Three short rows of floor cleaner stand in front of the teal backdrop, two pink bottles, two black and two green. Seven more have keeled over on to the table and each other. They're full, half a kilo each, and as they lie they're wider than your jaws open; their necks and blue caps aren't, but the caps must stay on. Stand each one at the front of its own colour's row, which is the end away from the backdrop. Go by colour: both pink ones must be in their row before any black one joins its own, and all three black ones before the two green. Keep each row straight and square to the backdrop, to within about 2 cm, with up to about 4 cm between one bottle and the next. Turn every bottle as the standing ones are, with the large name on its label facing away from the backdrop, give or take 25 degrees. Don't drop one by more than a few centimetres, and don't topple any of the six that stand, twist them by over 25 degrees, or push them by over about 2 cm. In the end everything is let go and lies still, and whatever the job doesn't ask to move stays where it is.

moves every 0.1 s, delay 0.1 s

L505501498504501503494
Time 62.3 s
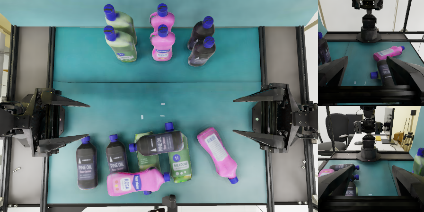C585 R544603255400495502502496600061 L461607253600504501501500400062

L510502496509502507494
L524503489520507515500
L535501484529511521500
L538505482535514524500
L529502485526514517500
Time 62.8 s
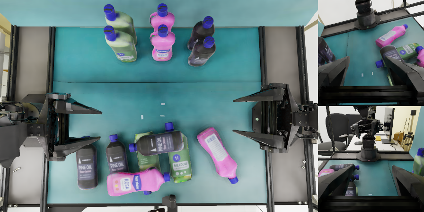C585 R544603255400495502502496600061 L471611247595531496485534407056

L531504481527517521500
L535508477531523525500
L536513472538529528500
L531515472538534527500
L527516472537537527500
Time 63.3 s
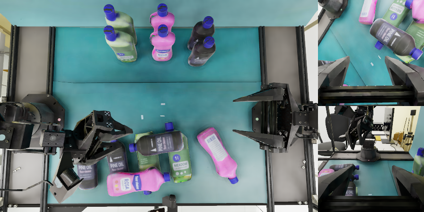C585 R544603255400495502503496600061 L485620237571570490435558451056

L522516473534540526500
L518517473531541527500
L512516474527543527500
L508516474525544528500
L508517472521546526500
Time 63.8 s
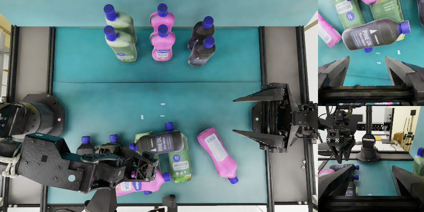C585 R544603255400495502503496600061 L492634224525597499409524534056

L509517470518547525500
L518518465513548519500
L527519460509548513500
L532518459505544506500
L533517461502539501500
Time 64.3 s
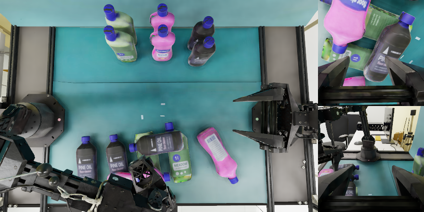C585 R544603255400495502503496600061 L500649208499599512459488591056

L525507472500527498500
L518499481499517497500
L510490491499508497500
L505485497499502497500
L503482500499500497500
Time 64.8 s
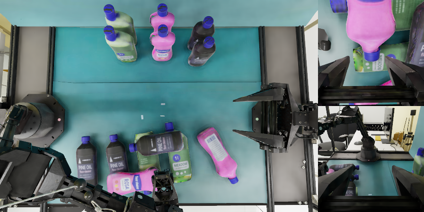C585 R544603255400495502503496600061 L506657200501599513486487598056

L502482500499500497500
L502482500498500497500
L502482500498500497500
L501483501498499497500
L501484501499499497500
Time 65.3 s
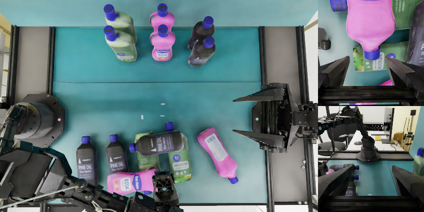C585 R544603255400495502503496600061 L507655200502599513486487598056

L501488501
L501493500
L500497500
hold
hold
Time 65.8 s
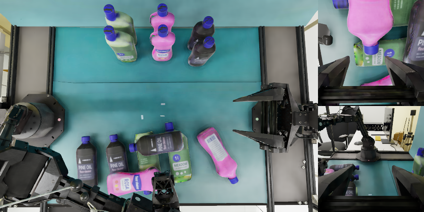C585 R544603255400495502503496600061 L507652199503599512486488598056

hold
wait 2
L501504503499500500500
L501508504
L501519508498499500500
L502528511497499499500
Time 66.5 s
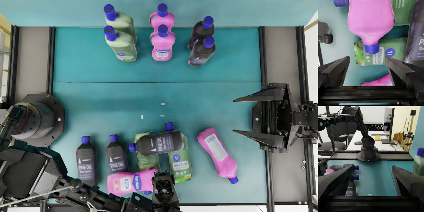C585 R544603255400495502503496600061 L507654200505599511485490598056

L501535513
L500537511498499500500
L499529508
L499522506
L498514504
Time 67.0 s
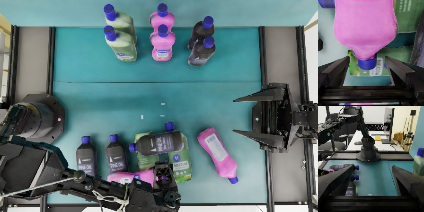C585 R544603255400495502503496600061 L508665203507599508483494598056

L497511504
L497509503501501502460
L497508503501501502460
L498508503501501502460
L497508503500501502473
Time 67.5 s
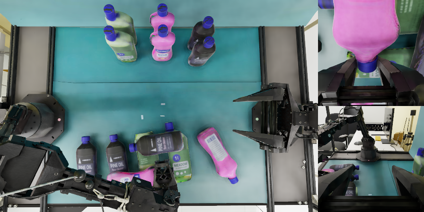C585 R544603255400495502503496600061 L508666203507599508484494598027

L497508502500500502474
L498507502501500502474
L496502502
L495496502
L489480500500499502490
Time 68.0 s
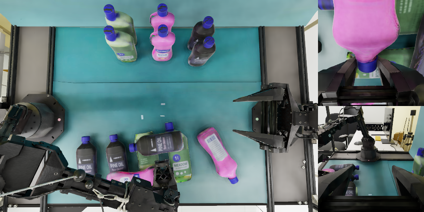C585 R544603255400495502503496600061 L508666203506600508484493599027

L486462498500498501490
L478441494499498498490
L472426491498498497490
L462425488498499493490
L454430486499499489490
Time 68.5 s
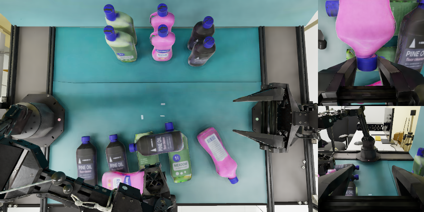C585 R544603255400495502503496600061 L498646203505600508481493598028

L447440487501499480490
L442447486502500472490
L445454489504501464490
L449457491505502460490
L466459505506499464490
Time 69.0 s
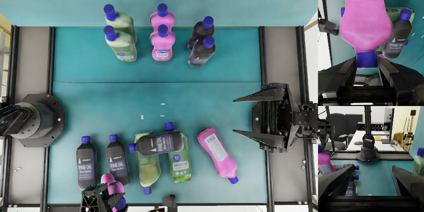C585 R544603255400495502503496600061 L473625198545588514475497597027

L481459517506495469490
L504460537506487478490
L517460548506483485490
L527467560504477491490
L532470565502473493490
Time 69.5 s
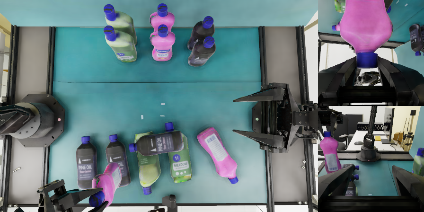C585 R544603255400495502503496600061 L472611213563571532457497590027

L534477569502470493490
L534484569503470494490
L534494568504471496490
L535499568504471496490
L535507568504471496490
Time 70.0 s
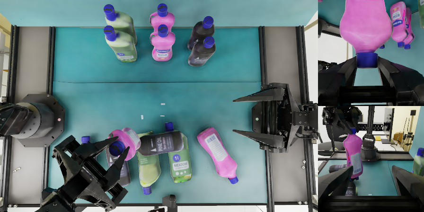C585 R544603255400495502503496600061 L484607245545568558422498562027

L534512567504471496490
L533519565504472497490
L532523565503473498490
L531525565503475498490
L530525565503476498490
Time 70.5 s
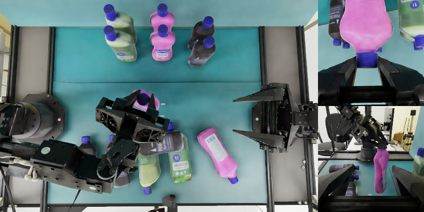C585 R544603255400495502503496600061 L496618274517566573403498524027

L527520557503480498490
L525515550503484498490
L519507535503490498490
L514502523503495498490
L510496512503498497490
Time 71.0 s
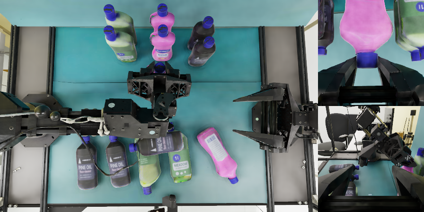C585 R544603255400495502503496600061 L503627293499566575400497501027

L508493505503500497490
L507492503503500497490
L506492503503500497490
L506492503503500497490
L506492503503500497490
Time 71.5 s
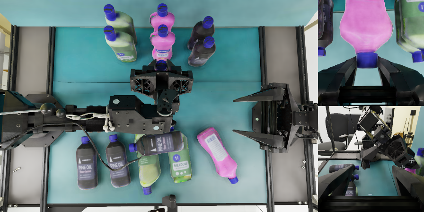C585 R544603255400495502503496600061 L504627294499565576400497501027

L504494502
L502496501
L502498500
L501498500
hold
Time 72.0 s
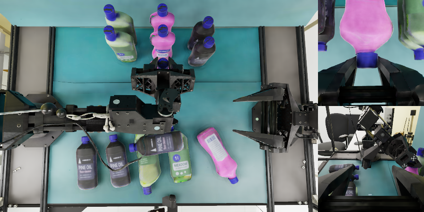C585 R544603255400495502503496600061 L505626295500564577400499501027

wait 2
R500500500500500500494 L499503504
R500500500500500500494 L499504509499499500490
L496510520
L494515529498497501490
L493520527498497501490
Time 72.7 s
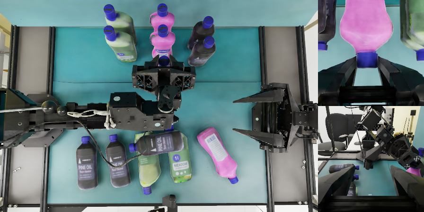C585 R544603255400495502503496600056 L506627299501564577400501500027

L493524520498497502490
L495521508498499502490
L496516501
L496511500
L496511498
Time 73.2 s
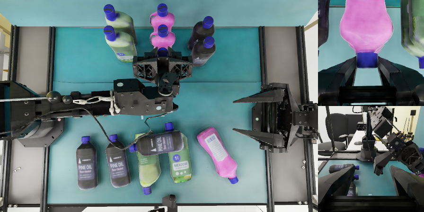C585 R544603255400495502503496600056 L505631305499564577400501498027

L495510498498499502490
L495511498498499502490
L497506497498500501529
L499500495498500500529
L498499496498500500523
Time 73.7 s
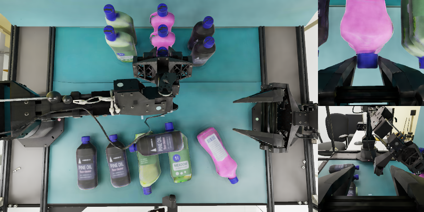C585 R544603255400495502503496600056 L505632305499564577400501498050

L498500497498500500505
R498505495496498497500 L498493495
R496510490492497494500 L499486492
R493522476483493485500 L492473484496500499500
R491531463475490479500 L485463477493499499500
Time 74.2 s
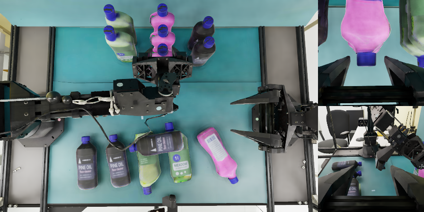C585 R543608253400504500500505600056 L504629303498565576400500497054

R494541450468489471500 L467463469487498498500
R497545444465491465500 L451468466482497497500
R504542448471493466500 L437480463479496497500
R507529462484498475500 L455494474485498499500
R512532460486499472500 L452500473484498500500
